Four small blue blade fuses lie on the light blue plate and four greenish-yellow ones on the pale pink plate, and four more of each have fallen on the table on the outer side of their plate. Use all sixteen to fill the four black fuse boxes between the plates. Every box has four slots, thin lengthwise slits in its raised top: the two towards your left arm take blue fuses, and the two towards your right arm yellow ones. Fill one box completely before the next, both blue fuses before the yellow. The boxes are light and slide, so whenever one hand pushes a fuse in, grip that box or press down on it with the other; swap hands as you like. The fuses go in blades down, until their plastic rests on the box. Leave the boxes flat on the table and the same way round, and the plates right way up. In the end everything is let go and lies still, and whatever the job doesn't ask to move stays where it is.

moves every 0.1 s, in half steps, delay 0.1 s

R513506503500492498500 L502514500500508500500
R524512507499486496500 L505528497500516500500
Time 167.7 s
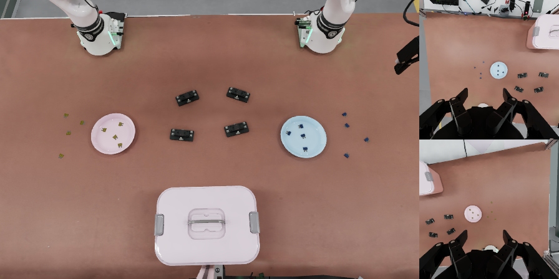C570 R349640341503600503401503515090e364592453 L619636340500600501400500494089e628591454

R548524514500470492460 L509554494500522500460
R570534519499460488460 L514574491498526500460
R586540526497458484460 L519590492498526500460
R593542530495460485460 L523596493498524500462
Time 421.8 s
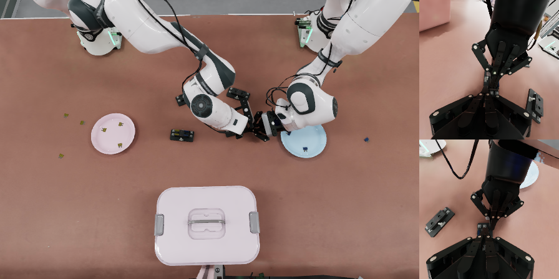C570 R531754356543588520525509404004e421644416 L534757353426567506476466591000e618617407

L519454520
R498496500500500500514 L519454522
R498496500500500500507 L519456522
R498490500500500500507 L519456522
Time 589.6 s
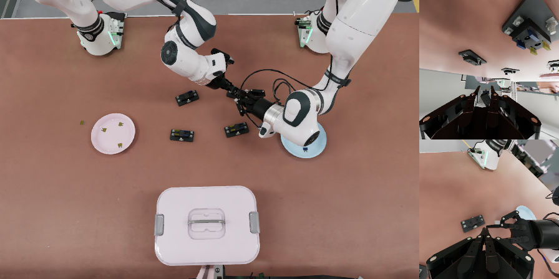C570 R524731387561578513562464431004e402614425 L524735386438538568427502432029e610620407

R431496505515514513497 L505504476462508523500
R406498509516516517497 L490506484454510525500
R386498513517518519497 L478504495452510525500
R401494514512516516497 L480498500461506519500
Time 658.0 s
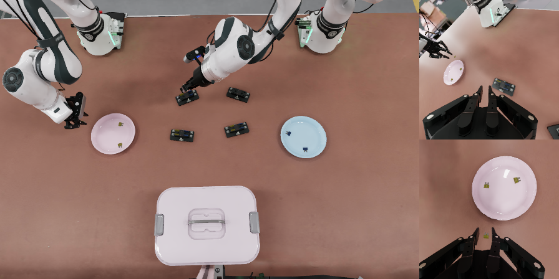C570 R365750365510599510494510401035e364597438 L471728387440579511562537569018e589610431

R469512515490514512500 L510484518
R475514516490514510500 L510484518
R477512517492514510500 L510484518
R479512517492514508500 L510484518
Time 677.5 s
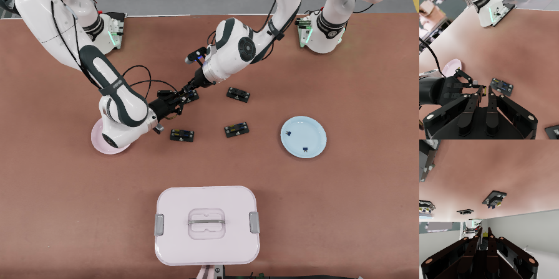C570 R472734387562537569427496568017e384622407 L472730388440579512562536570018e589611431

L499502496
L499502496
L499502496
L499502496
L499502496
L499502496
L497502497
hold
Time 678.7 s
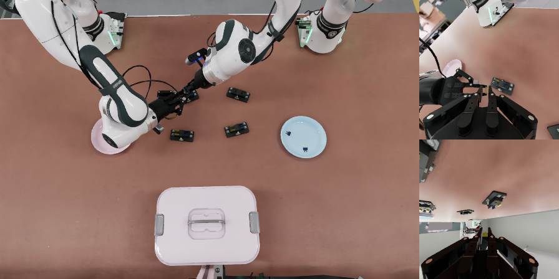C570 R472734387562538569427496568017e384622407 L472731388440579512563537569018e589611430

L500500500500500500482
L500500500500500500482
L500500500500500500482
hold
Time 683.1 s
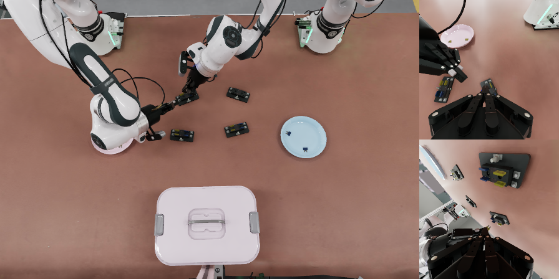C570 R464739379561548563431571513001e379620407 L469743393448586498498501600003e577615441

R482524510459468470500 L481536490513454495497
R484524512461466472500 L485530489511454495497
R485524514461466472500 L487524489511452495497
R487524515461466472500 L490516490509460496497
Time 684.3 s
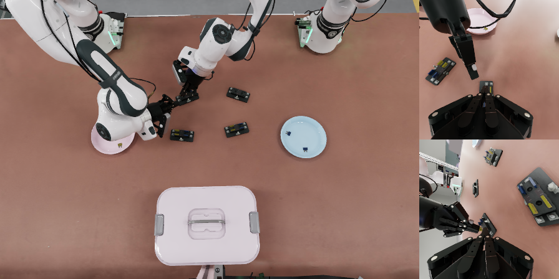C570 R463749383558557559475581447001e378619407 L467748393453587490463490592003e570620448

R497518515461462472500 L498504492
R499516513463462473500 L498504492
R499516513463462473500 L498504492
R498512509473470479500 L498504492
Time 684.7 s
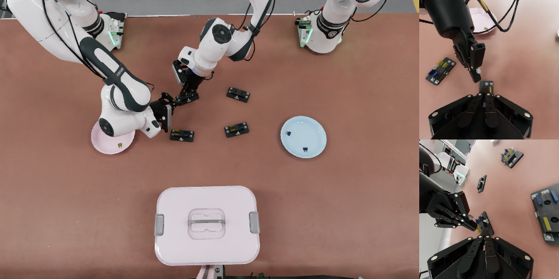C570 R464752385556560557498569428001e377619408 L467748393453588490463490592003e569620448

R500510508473470479500 L499504494
R500510508470468478500 L499502496
R501510506466464475500
R501510506466462475500
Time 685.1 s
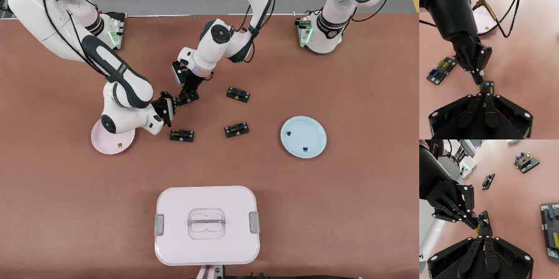C570 R465753386555562556513559421001e377619408 L467749392454588490462491592003e569620447

R499508506470466478500
R499504504478472482500
R498502500485480489500
R498502498490486494500
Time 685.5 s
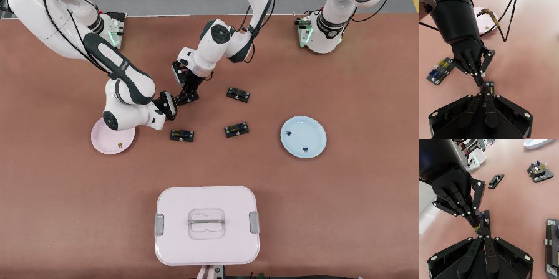C570 R465754387554564554530546416001e377619408 L467749392454588489462491592003e569620447

R498502498495492497500
R498500498497494497500
R498500498497494497500
R498500498497494497500
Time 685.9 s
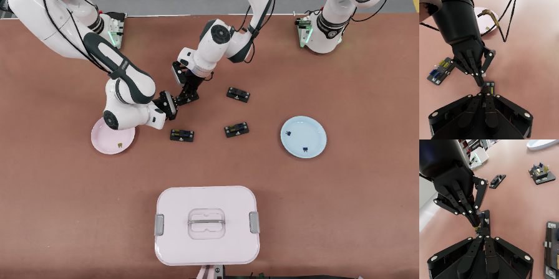C570 R465754387553565554532544416001e377619408 L467749392454588489462491592003e569620447

R498500500498494498500
R498500500498494498500
R500500500498494498500
R500500500498494498500
R498500500498494498500
R498500500498494498500
R498506502 L498502500
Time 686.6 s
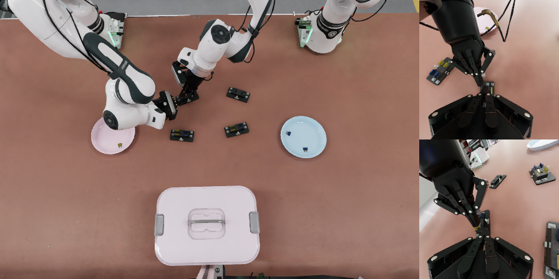C570 R465754387553565554532544416001e376619408 L467749392454588489462491592003e569620447

R499512504 L498504500
R499516504498494498500 L498506500
R501518504500494498500 L500508500
R502520502500494498500 L500510500
R504522499500494498500 L500512498
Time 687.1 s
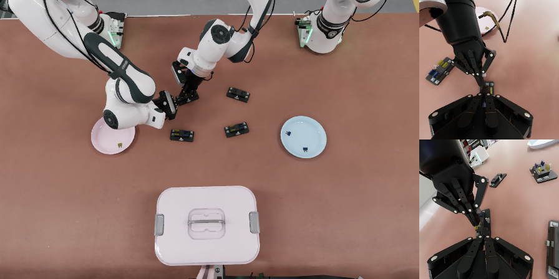C570 R465755387553565554532543416001e376619408 L467749392453588490462491592003e569621447

R504524499499494496500 L500512498
R504524499499494496500 L500512498
R506522499499494496500 L498510498
R505520497 L498510498
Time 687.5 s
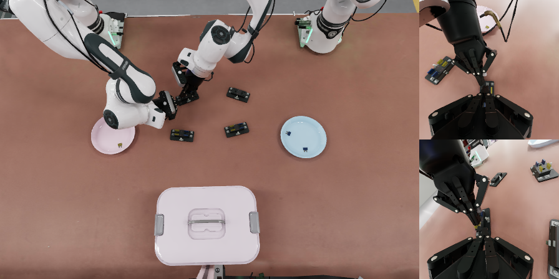C570 R464756388553565554532543416001e376619408 L467750392454588490462491592003e569621447

R505516497 L498508498
R505514497 L498508498
R505514497 L498508498
R505512497 L498508498
R505512497 L497508497
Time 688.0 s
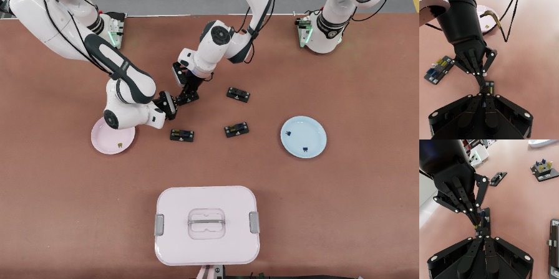C570 R464757388553566554533543416001e376619407 L467751392454588490461491592003e569621446

R507510496 L497508497
R507508494 L499508496
R507506494 L500508498
R508506492 L499508496
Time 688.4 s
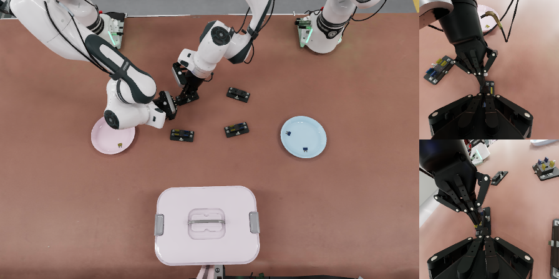C570 R464757388552566554534543416001e376620407 L467751392454588490461491592003e569622446

R508506492 L499506494
R508506492 L501506494
R508506492 L501506494
R508506492 L500506498
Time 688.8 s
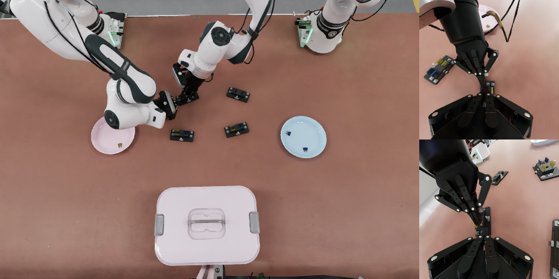C570 R464757388552566554534542416001e376620407 L467751392454588489461490592003e569622446

R508506492 L498506500
R507504494 L497508505
R503506497 L495508505
R502506500 L497510503
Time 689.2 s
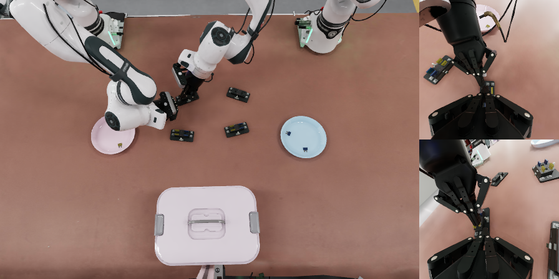C570 R465757387553565555535542416000e376621406 L467751392453588489461490592003e569622446

R500506500 L498512500
R500504500 L498514500
R500504500 L498514498
R500504500 L498512498
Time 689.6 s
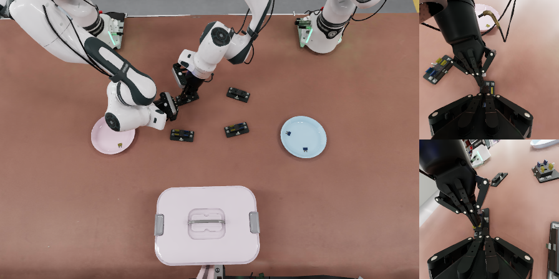C570 R465757387553565555535542417000e376621406 L467752392454588489461491592003e568622446

R498504500 L498510498
R498504500 L498506498
R498504500 L498506500
R498504500 L498504500
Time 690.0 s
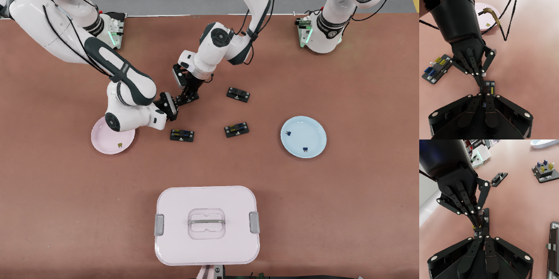C570 R465757387553564555535542417000e376621405 L467753392454588489461491592003e568623445

R498504500 L500504500
R498504500 L500504500
R498504500 L500504500
R498504500 L500504500
R498504500 L500504500
R498504500 L500504500
R498504500 L500504500
R498504500
R498504500
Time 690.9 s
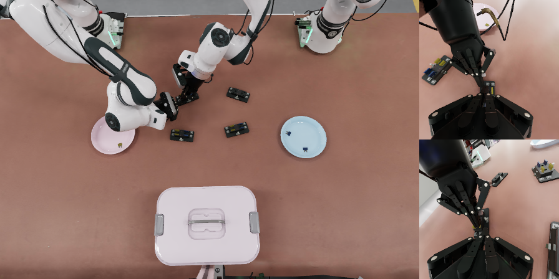C570 R465757387553564555535542417000e376621405 L467753392454588489462491592003e568623445

R500500500 L500498500
R500496502 L500492500
R500490502 L500492500
R500482500 L500492500
R494476501 L500494500
R488468503 L500494500
R485464505 L500494500
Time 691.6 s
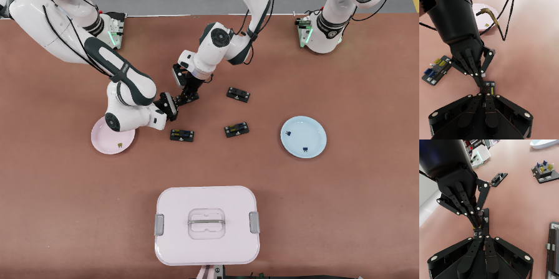C570 R465757387553565555535542416000e375621405 L466753392453588489462491592003e568623445

R481460506 L500494500
R480456511 L500494500
R478454511 L500494500
R478452513 L502494502500500500514
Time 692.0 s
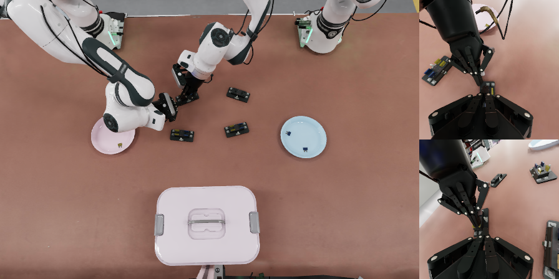C570 R464756386554564555535542416000e374621406 L466752392453588489462491592003e568623445

R477454515 L503494503500500500507
R475454518 L503490503500500500507
R474456520 L503484503
R476460522 L505478505
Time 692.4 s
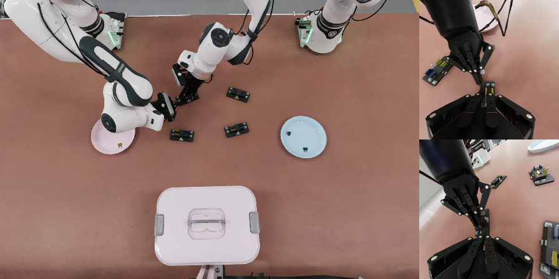C570 R464754385554564555535542416000e374620406 L466752391453588489462492592010e568623445

R476464522 L506472507
R479466523 L510466510
R481468523 L513462513
R483470516 L518462515
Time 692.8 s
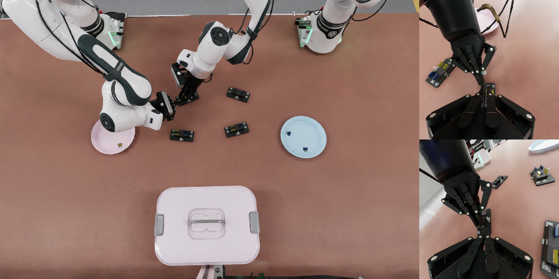C570 R463753386554563556536543417000e373619407 L465750391453587488462492592010e568622446

R486470511 L522464518
R488472509 L526470517
R490472508 L531478522
R489474507 L534486525
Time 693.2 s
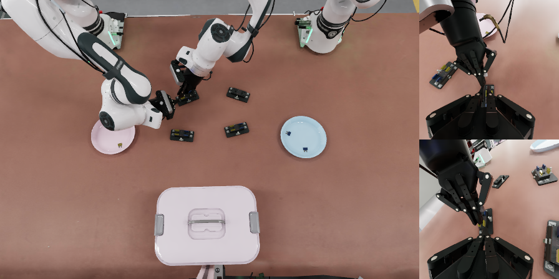C570 R462753387553564556536543417000e373618408 L465746391452587488463492592010e570620447

R489474507 L537490529
R491474504 L534490525
R493478504 L530490522
R495480503 L525488519
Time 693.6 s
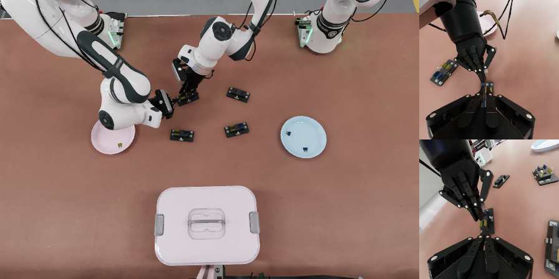C570 R462752388553564556536543417000e373617408 L467746392453587489463492593010e571619448

R495480503 L520488516
R497480503 L520490516
R496480501 L518490516
R496480501 L518490516
R496480501 L518490516
R496480501 L518490516
R496480501 L518490516
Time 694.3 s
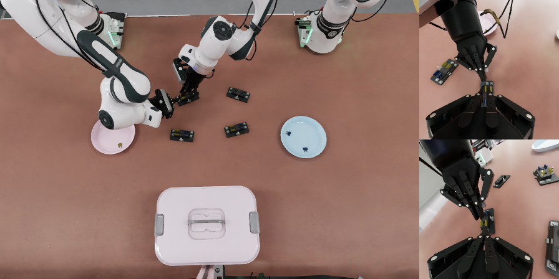C570 R461752388553564556536543417000e373617409 L468746392453587489463492592010e571618448

R496482501 L518490515
R498486500 L512490510
R500490502 L507494505
R502496502 L504498499
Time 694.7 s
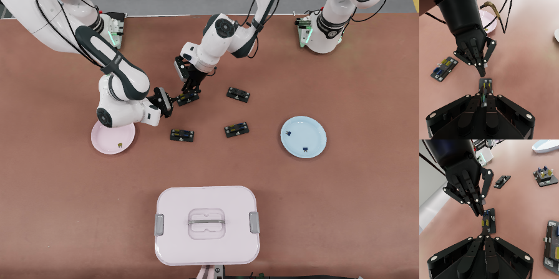C570 R460750388552565555536542417000e373615411 L470745394453588490462491592010e573616449

R504500501
R506502499
R508502498
R507502496
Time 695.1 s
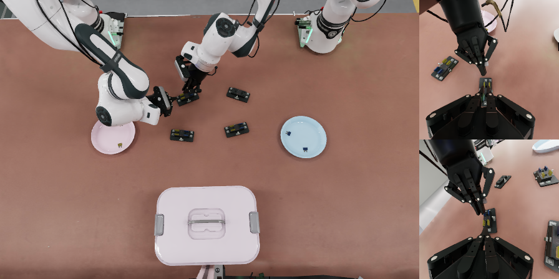C570 R460749388552565555536542417000e373614412 L470744395453588490462491592010e573616449

R507502496
R505502497
R507502496
R507502496
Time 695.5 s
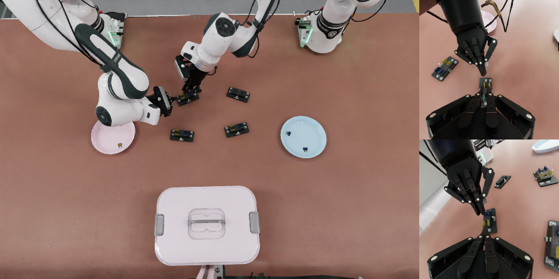C570 R460749388552565555536542417000e373614412 L470744395453588489462491592010e573616449

R507502496
R510492498497502497500 L505490497
R512480497493500495500 L511476495
R526466496482496492518 L534462486505492497518
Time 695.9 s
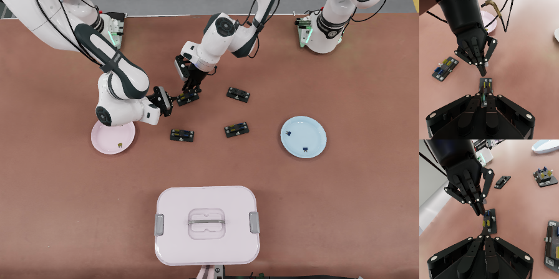C570 R461748388553565555536542416000e374613413 L470744394453588489462492592010e574615449

R536454498473492488518 L558448477511482493518
R551452499469490489517 L581448469516478490517
R557456499469490491500 L594452471516478490506
R559462499471490490500 L595460475517482492500
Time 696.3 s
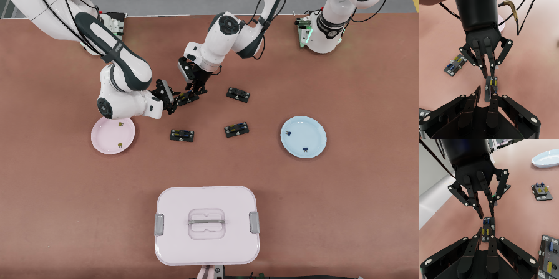C570 R468741388554568550541531414019e375610417 L478738388457590488453489587028e578611450

R565470498471492490500 L597470474515482493500
R571476496474492492500 L595478475515484493500
R575480496474492492500 L594482473513482493500
R562484494480492492500 L573484479511488495500
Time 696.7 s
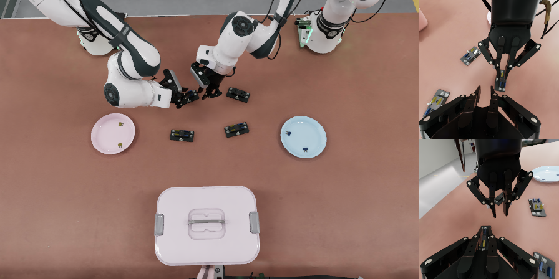C570 R477736389555571544545519413019e377607421 L492735383462592489444486582028e585606450

R566484491480492492500 L573486478511486495500
R573480488477492491500 L576486475513486495500
R585478485475492489500 L585486469513484493500
R575480485479494490500 L570486474511488495500
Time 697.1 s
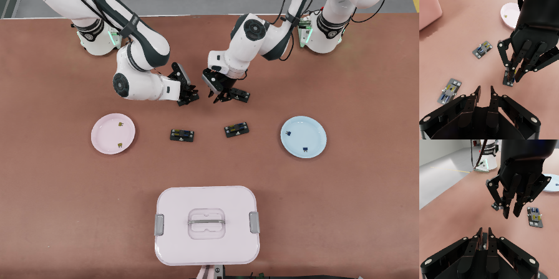C570 R485734390555574539548510413019e380606422 L503735378465593490437485576028e590603449

R579480488481494490500 L572484474511486495500
R581480486479492490500 L572486474511486495500
R591480484479492488500 L581488469511484495500
R580484484481492490500 L566488475509488496500
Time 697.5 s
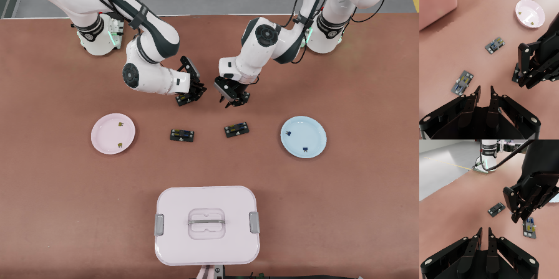C570 R493732390556575535551502414019e383606423 L513735373469594491432484571028e593601448

R583488486482492492500 L570490472509486496500
R585492485480492492500 L572490472509486496500
R590494482477490491500 L579492468511484495500
R578500483482490492500 L564490473510486498500
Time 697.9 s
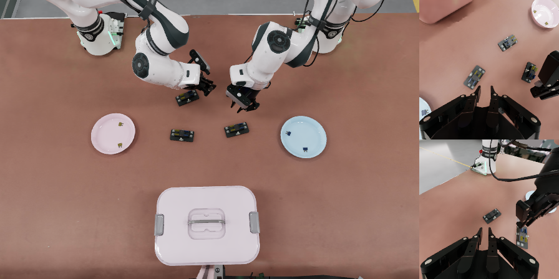C570 R503727391558577529553492416019e387606425 L526736367473596491425485564028e597600446

R576506481482490492500 L567490471510486498500
R573510478482490494500 L569490470510484498500
R575512477480490492500 L577494466509484496500
R567514479484492493500 L564492473507486496500
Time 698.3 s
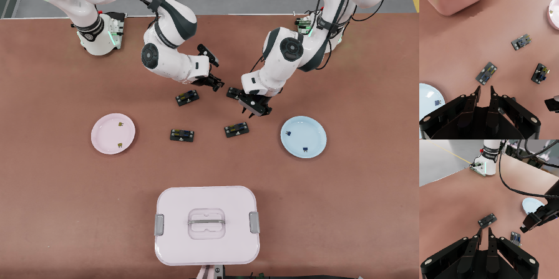C570 R511725391558578524556483419019e390607425 L537736361476597493419485557028e599600444

R563514480482492494500 L565492471507486496500
R559514479480490494500 L567494471510484498500
R559514479478488493500 L574496465509482496500
R553514480482490494500 L563494470508486498500
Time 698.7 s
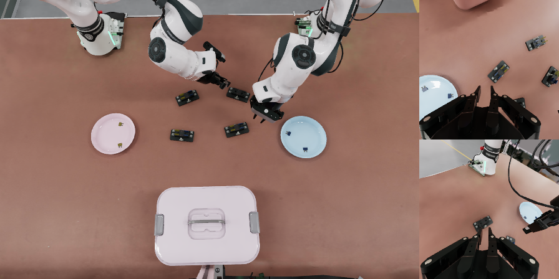C570 R516724391559578519558476422019e392608425 L548738356480598494414485549028e601599442

R547516481480490494500 L564498467507486496500
R540518479480490494500 L566502465507486496500
R538518479478488495500 L575506461507484494500
R534518480480490494500 L562504464507486494500
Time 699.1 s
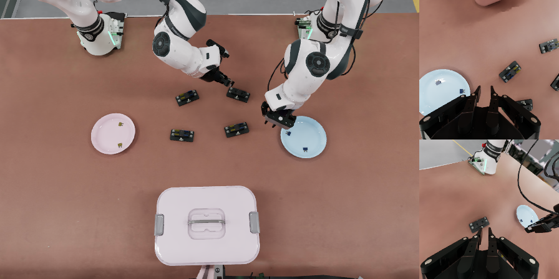C570 R519724391560579515560468427019e394609425 L558738352482598495410486542028e603599440

R529520483487492497500 L565510461507484494500
R525520484491494498500 L566516456506484492500
R521522485493496497500 L573520449506482490500
R521520485493496497500 L559518452505486493500
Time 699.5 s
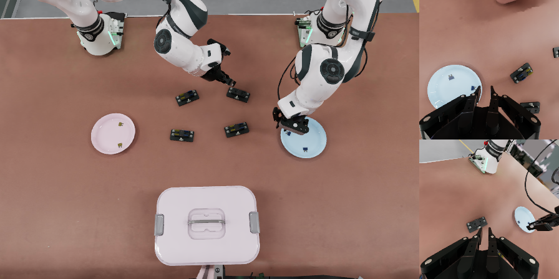C570 R520724390560579513561465429019e395609426 L569740348485599496407487534028e604600438

R521520485495496497500 L560520446504486491500
R522520487496496499500 L561522443504484491500
R522520487496496499500 L568526440506482490500
R522520487496496499500 L554520447505486493500
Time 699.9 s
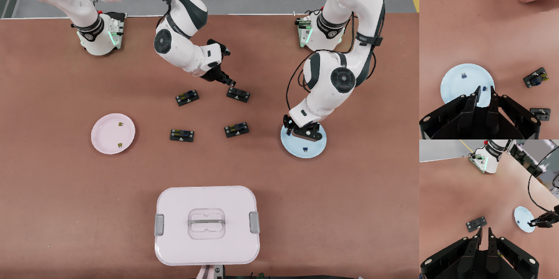C570 R520724390560579513561465429019e395609425 L580743343489599496404490525028e603602434

R522520487 L550524448505484493500
R522520487 L542524452505484493500
R522520487 L537526455505482493500
R522518489 L530522459505486493500
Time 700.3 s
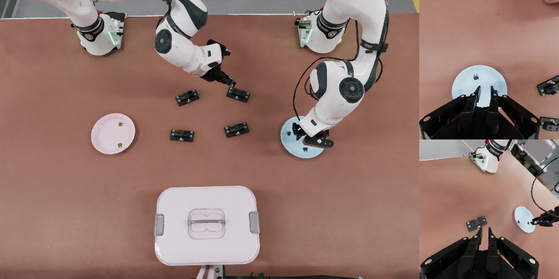C570 R520725390560579512562464431019e395610425 L588747339493600497402493517028e601605430

R521512491 L522522462503486493500
R515506493 L515520466503486495500
R509500494 L511520469503486495500
R505496495 L508518470503488495500
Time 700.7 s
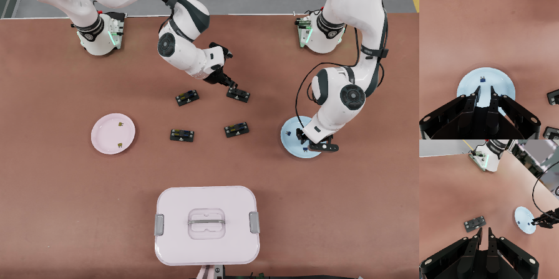C570 R522727389560579512562463431019e397612423 L593750337497600498401497510028e599607427

R503496497 L508516470503488497500
R503496497 L504510470502490498500
L500512473502490498500
L499514476502490498500
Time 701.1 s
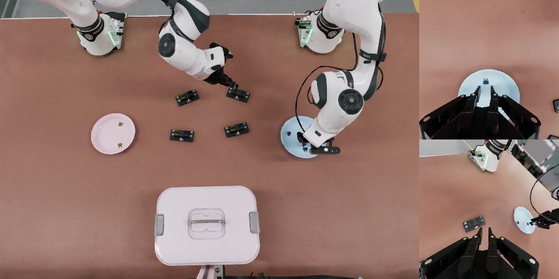C570 R523726388560579512562463431019e397612423 L594753336499600499400499505028e597609425

L495512477502492498500
L495508477502494500500
L493504477
L491502479
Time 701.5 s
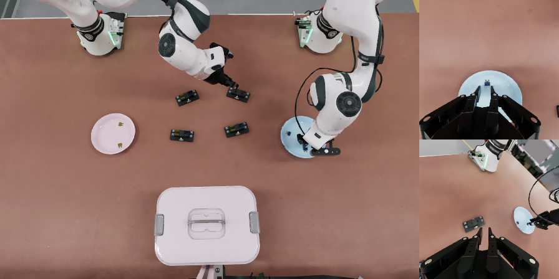C570 R523726388561579512562463431019e397612423 L595754335501600499400501502028e596611425

L491500479
L492498481
L492498481
L492498481
L492498481
L492498481
L492500481
